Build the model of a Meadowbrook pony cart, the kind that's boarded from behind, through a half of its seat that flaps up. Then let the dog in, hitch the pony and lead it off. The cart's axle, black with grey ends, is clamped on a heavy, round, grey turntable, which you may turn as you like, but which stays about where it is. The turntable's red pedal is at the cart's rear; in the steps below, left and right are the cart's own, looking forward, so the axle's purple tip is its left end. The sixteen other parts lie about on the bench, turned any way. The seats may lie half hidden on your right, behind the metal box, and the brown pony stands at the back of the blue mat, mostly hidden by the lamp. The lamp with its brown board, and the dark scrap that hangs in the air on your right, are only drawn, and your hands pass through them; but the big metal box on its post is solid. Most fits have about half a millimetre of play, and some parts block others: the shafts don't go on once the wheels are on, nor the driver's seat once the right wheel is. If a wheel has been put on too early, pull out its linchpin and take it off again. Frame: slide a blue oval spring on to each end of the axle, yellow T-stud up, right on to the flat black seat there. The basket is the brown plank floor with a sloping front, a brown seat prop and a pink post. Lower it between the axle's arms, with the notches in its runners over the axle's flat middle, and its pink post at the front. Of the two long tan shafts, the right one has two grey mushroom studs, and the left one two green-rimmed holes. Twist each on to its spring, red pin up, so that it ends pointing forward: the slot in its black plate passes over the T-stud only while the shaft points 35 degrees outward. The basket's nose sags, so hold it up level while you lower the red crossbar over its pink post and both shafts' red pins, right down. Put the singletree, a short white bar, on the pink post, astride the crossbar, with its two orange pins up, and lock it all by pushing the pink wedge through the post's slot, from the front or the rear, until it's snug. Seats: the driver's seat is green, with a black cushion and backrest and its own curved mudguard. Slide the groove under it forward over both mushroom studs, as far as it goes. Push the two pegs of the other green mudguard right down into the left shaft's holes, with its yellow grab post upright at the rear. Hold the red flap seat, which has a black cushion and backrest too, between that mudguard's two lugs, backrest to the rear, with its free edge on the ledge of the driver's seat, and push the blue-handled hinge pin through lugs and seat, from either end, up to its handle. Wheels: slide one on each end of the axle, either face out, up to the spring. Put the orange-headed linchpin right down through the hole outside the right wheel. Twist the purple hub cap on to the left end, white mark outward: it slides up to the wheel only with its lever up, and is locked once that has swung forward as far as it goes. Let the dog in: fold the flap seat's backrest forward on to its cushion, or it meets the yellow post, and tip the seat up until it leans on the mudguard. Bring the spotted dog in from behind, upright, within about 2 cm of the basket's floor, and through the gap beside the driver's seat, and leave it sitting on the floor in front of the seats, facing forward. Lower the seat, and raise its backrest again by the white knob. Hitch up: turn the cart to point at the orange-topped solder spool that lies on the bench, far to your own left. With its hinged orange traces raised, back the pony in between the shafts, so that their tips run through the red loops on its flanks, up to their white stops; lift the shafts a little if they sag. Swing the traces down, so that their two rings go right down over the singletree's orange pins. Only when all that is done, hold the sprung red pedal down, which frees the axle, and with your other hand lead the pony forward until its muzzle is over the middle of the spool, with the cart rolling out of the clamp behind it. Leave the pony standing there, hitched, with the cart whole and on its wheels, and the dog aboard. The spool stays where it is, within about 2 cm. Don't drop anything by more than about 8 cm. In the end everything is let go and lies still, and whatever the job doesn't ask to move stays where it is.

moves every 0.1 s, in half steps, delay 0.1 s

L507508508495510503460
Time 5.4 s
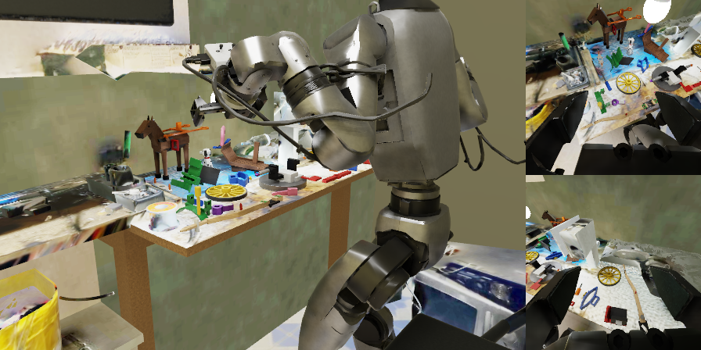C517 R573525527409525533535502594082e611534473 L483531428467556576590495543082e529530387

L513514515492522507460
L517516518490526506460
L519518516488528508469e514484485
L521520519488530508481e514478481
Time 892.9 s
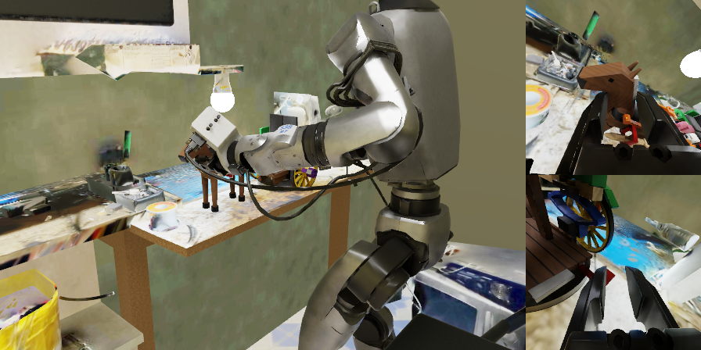C517 R517568500404525515509475596022e594530503 L474548440436517575557445561033e540526383

R502506502
R502504502
R502506502
R502506502
R502508502 L498498498
R502510502 L495498495
R502510502 L495498495
R502510502 L493498492
R502508502 L491498492
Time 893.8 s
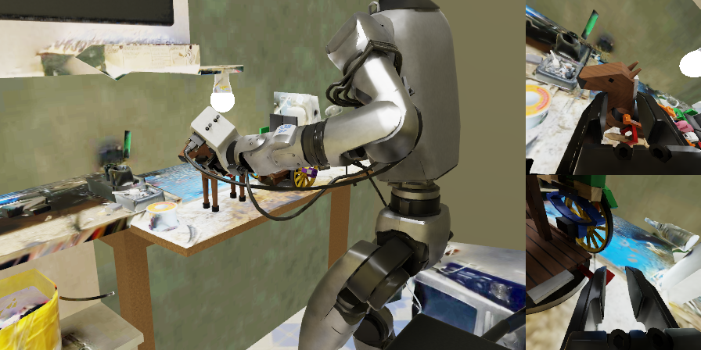C517 R517568500404524516510476597022e594530503 L474548440437517576558445560033e540526383

R502508502 L490496492
R503508503 L488496489
R503508503 L488496489
R503508503 L488496489
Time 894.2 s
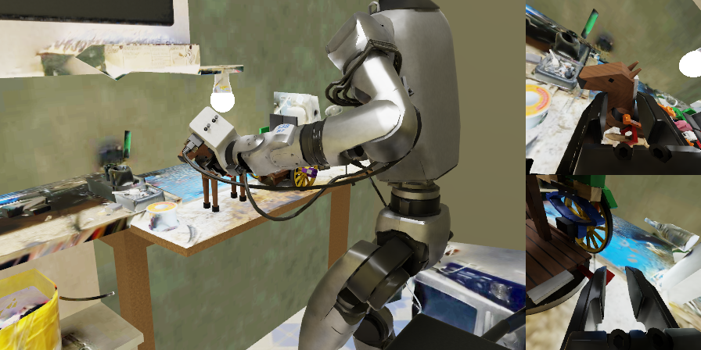C517 R517568500404524516510476597022e594530503 L474548439438517577558444559033e540526383

R503508503 L486496489
R503508503 L485494486
R503508503 L483494486
R502508502 L483494486499496504490
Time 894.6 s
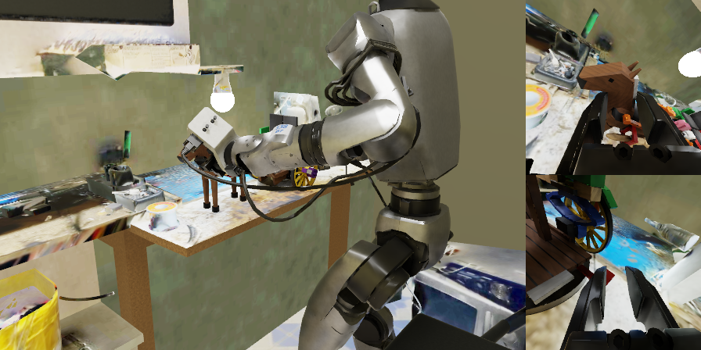C517 R517568500404524516510476597022e594530503 L473548439439517577558444558033e539525382

R502508500 L481494486499496506490
R502506500 L483494486499494506490
R502506500 L484494488499494506490
R502506500 L486494489499494504490
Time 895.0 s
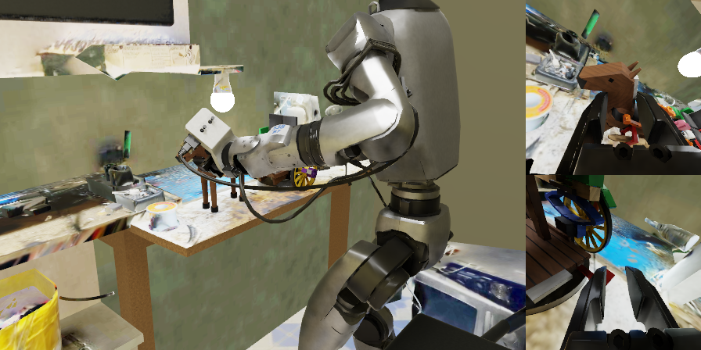C517 R516568500404524516510476596022e594530503 L473548439440517578559443558033e539525382

R504506501 L486496489497494503490
R502506500 L486494489497494503490
R504506501 L486494489497494505490
R504508501 L486494489499494506490
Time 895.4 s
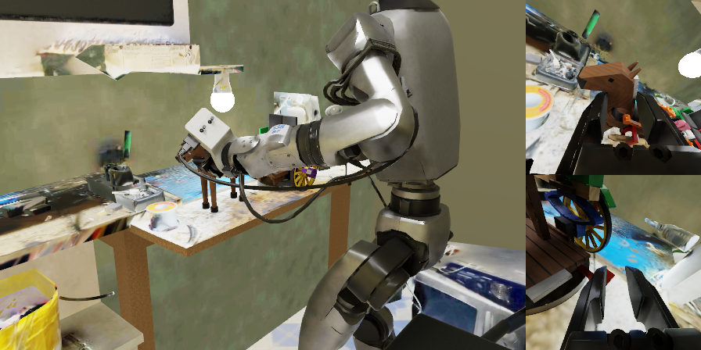C517 R516568500404524515510476596022e594530503 L473548439440517578559443558033e539525382

R504506501 L486494489499494506490
R504508501 L488496489497494503490
R504506501 L488496489497494503490
R504508501 L488494491497494505490
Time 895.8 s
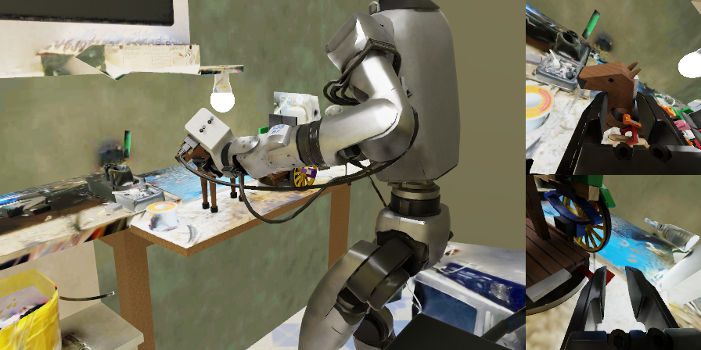C517 R516568500404524515510475596022e594530503 L473548438440517578559443557033e539525382

R502506500 L486496489497492505490
R504508501 L486496489497492505490
R504506501 L486498489497494503490
R504506501 L488498489497494503490
R502506500 L488496489497494503490
R504508501 L488494491497494505490
R504508501 L488492489496490507490
R504506501 L486488487494488509490
R502506500 L485490486494488507490
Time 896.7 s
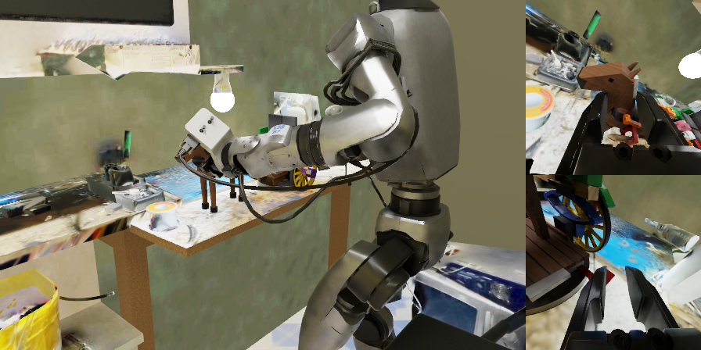C517 R516568500404524515510475596022e594530503 L472548438438517577558444559033e539525382

R504506501 L485490486494492507490
R504508501 L485488486497492505490
R504506501 L486488487497494505490
R504508501 L488490489499494506490
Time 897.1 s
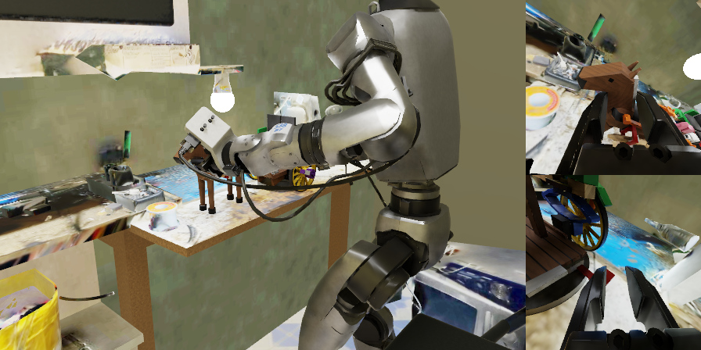C517 R516568500404524515509475596022e594530503 L472548437436519575557446562033e539525382

R504506501 L490490492499496506490
R504508501 L489490494501496506490
R504506501 L489490494501496506490
R504506501 L489490494501496506490
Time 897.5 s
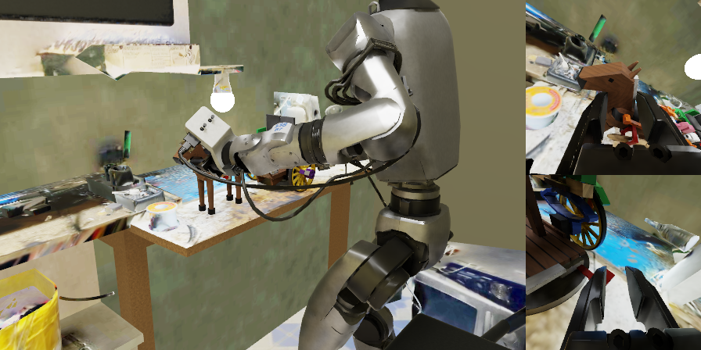C517 R516568500404524515509475596022e594530503 L472548437436519575557446562033e540525382

R502506500 L489490494499496506490
R504508501 L489490494499496506490
R504508501 L489490494499496506490
R504506501 L489490494501496506490
R502506498 L489490494501496506490
R504506501 L489490494499496506490
R504508501 L489490494499496506490
R504508501 L489490494499496506490
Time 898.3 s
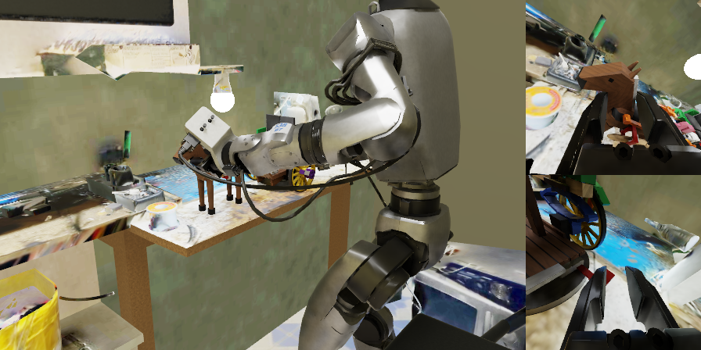C517 R516568500404524515509475596022e594530503 L472548437437519575557446562033e539525382

R504506501 L489490494499496506490
R502506498 L484490488499496506490
R502506500 L479488485499496506490
R504508501 L477490483501494506490
R504506501 L477490483501494504490
R504506501 L479490485501496504490
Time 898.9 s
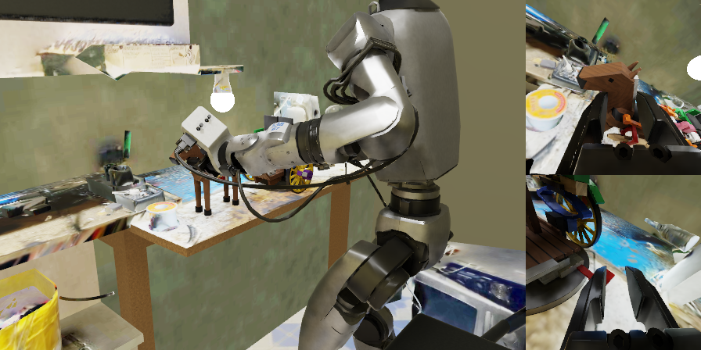C517 R516568500404524515509475596022e594530503 L470548435436519575557447563033e538524382

R504506501 L479490485
R504508501 L480490488501496504490
R504508501 L480490488501496504490
R504508501 L482492488501496504490
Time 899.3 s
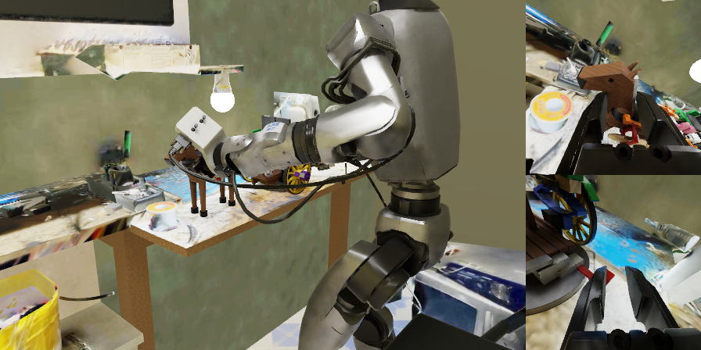C517 R516568500404524515509475596022e594530503 L468548434436519574557446563033e537524382

R502506498 L482490488501496504490
R502506498 L482492490501496504490
R502506498 L482490490501496506490
R504506499 L482490490501496506490
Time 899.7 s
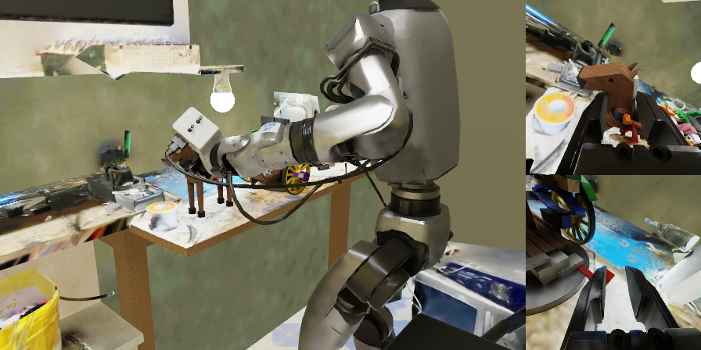C517 R516568500404524515509475596022e594530503 L467548433436519575557446562033e536524382

R504506499 L484490490501496506490
R504508501 L482490490501496504490
R504508501 L482490490501496504490
R504508501 L482490488501496504490
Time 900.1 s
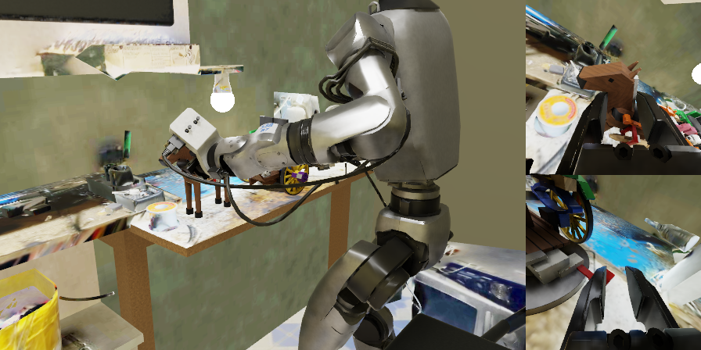C517 R516568500404524515509475596022e594530503 L466548433437519575557446562033e536524382

R504506499 L482490488501496506490
R504506499 L482490490501496506490
R502506498 L484490490501496506490
R504508501 L486490491501496504490
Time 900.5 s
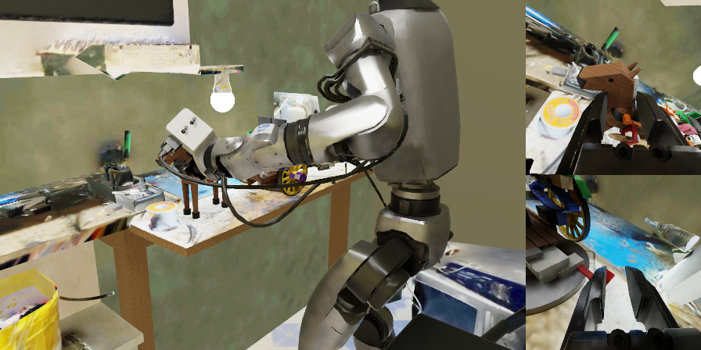C517 R516568500404524515509475596022e594530503 L465548432436518575557446562033e535524382

R504508501 L487490493
R504506501 L487490493499496504490
R502506498 L489490494499496504490
R504506499 L489490494501496506490
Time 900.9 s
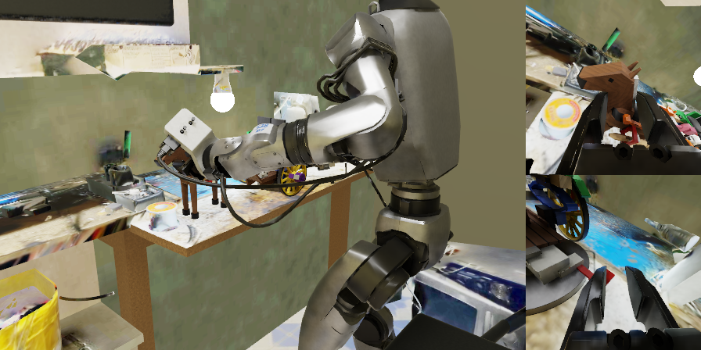C517 R516568500404524515509475596022e594530503 L465548432437519575557446562033e535524382

R504508501 L489492494501496506490
R504508501 L489492494501496504490
R504508501 L489490494501496504490
R502506498 L489490494501496504490
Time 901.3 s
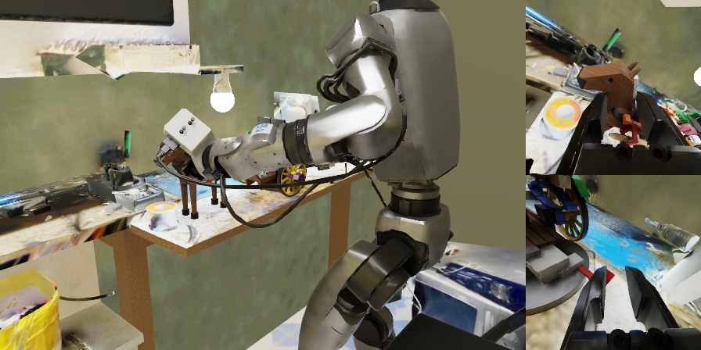C517 R516568500404524515509475596022e594530503 L465548432436518575557446562033e534524382

R502506498 L489490496499496504490
R504506499 L489492496499496506490
R504506499 L489492494499496506490
R504506501 L490492492501496504490
R504508501 L489492494501496504490
R504504501 L489492494501496504490
R504502501 L489494494501496504490
R504500501 L489494496501496506490
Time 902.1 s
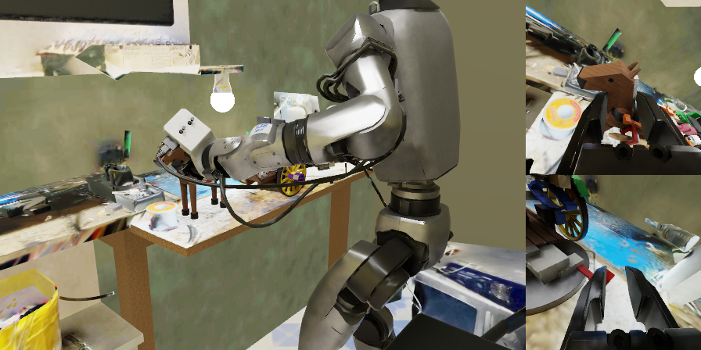C517 R516568500404524515509475596022e594530504 L465548431437518575557446562033e534524382

R504496501 L489496494501496504490
R504494501 L489496494499496504490
R502494500 L491496494
R500492500 L491496494499496504516
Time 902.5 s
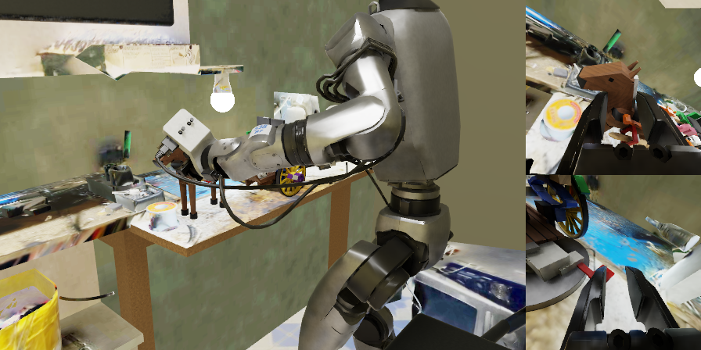C517 R517568501405526515508474596022e594529504 L464548431436518575557446561033e534524382

R500490500 L491496494499496504516
R500488500 L491496494499496504514
R498484500 L490486498503498507500
R498484500 L490486498502498509500
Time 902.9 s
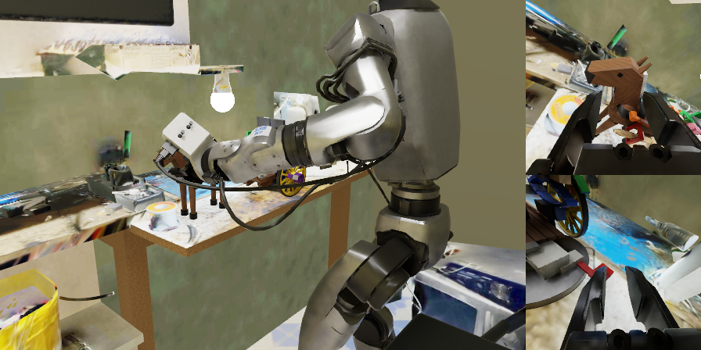C517 R517568501405527516508474596022e595528504 L464550430436520574555446563048e534524382

R496484499497500505500 L490486498503498507500
R496486499497500505500 L492486500501498506500
R496488499497500505500 L492486500503498507500
R494488499497500505500 L492486500503500507500
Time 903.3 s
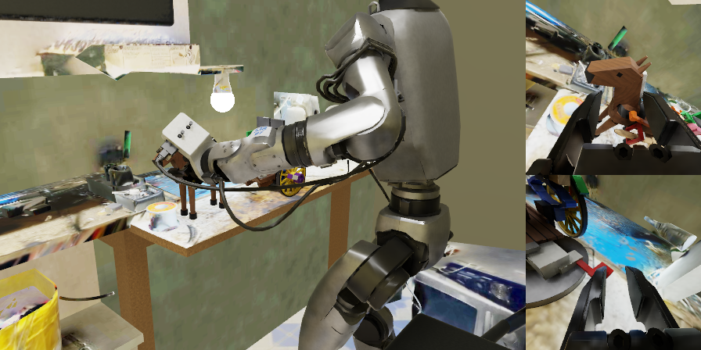C517 R518568501405528516508474596022e595528505 L464550430435520574555446563048e534524382

R494488499497500505500 L492486500503500507500
R494488499497500505500 L492488500501498506500
R494488499497500505500 L492486500501498506500
R494488499497500505500 L492486500501498506500
R494486499499500506500 L494486501503500507500
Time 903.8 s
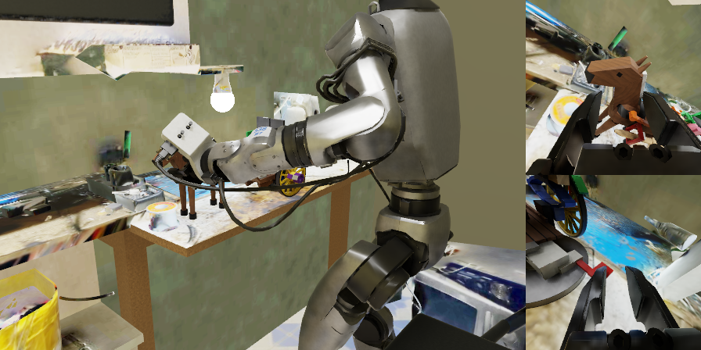C517 R518568501405528516508474596022e595528505 L464550430435520573555446563048e534524382

R494486499499500506500 L494486501503500507500
R495486497499500506500 L494486501503500507500
R494486499499500506500 L492488500501498506500
R494488499499500506500 L492488500501498506500
R494488499497500505500 L494486501503498507500
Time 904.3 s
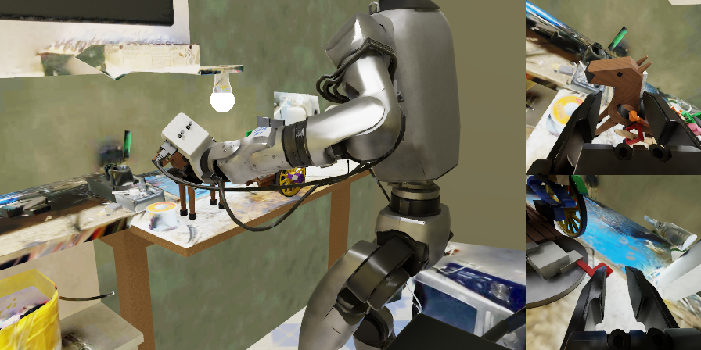C517 R518568501405528516508474596022e596528505 L464550430435520573555446564048e535524382

R500480498499500506500 L500482498503500505500
R507472495499500506500 L505478495503500505500
R518470494499500506500 L508478491503500507500
R521470488496500507500 L506474491505500507500
R523472489496500509500 L506474491504500509500
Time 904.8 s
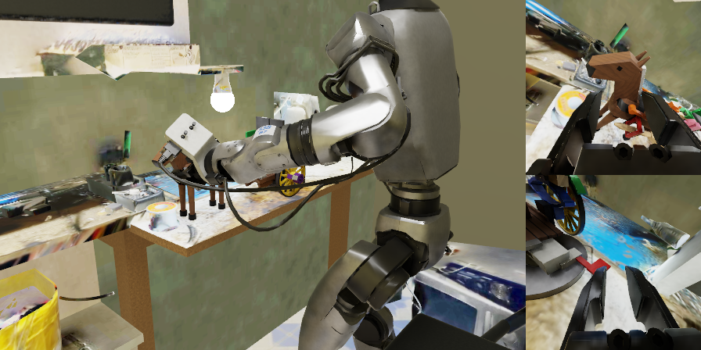C517 R521566501406529517509473596022e597526506 L466551428435522573554447565048e536523381

R519472488496498509500 L504472493504500509500
R515470487496498509500 L504470491506500510500
R513472488498498510500 L506468489506500510500
R513474488498498510500 L507468487506500510500
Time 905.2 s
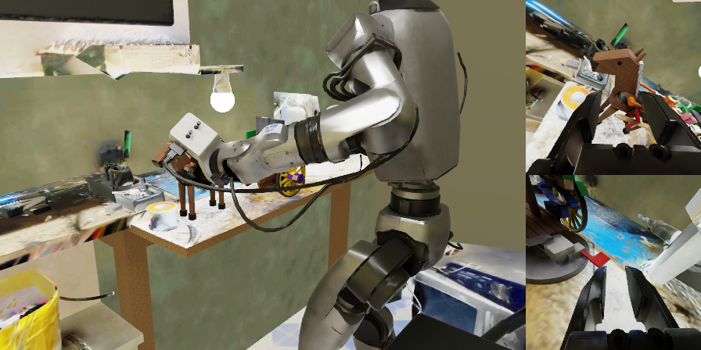C517 R526565500406530517509474596022e601523506 L468550425435523572554447565048e539521380

R513476488498498510500 L506468489506502510500
R512474490496498509500 L504468491506502510500
R510476490496498509500 L504470493506500510500
R504478491496498509500 L501472496504500509500
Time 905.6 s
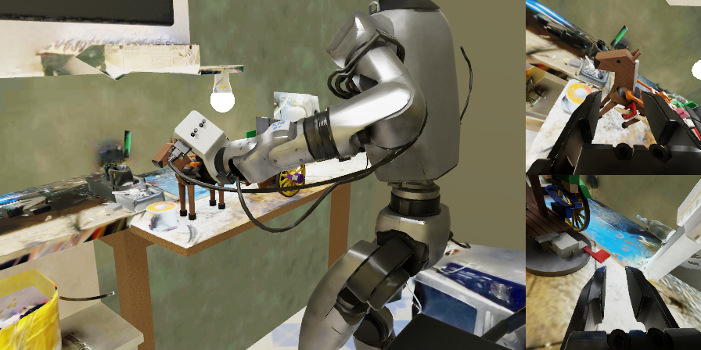C517 R529563500406530516508474596022e603522506 L471548423435522573554446565048e541519379

R498480491496500509500 L500472498504500509500
R495482493496500509500 L499472496504502509500
R495484493498500508500 L501474496506502510500
R495484495498498508500 L501476494504500509500
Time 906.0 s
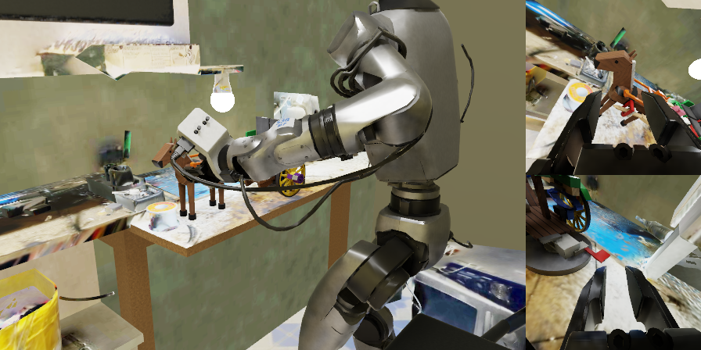C517 R530563499406529516509474596022e604521506 L472547422435522573554447565048e542518379

R495484495496498507500 L499476494504500509500
R495486493496498507500 L499476496504500509500
R495486493496498507500 L498476498504500509500
R493486492496500507500 L498476498504500509500
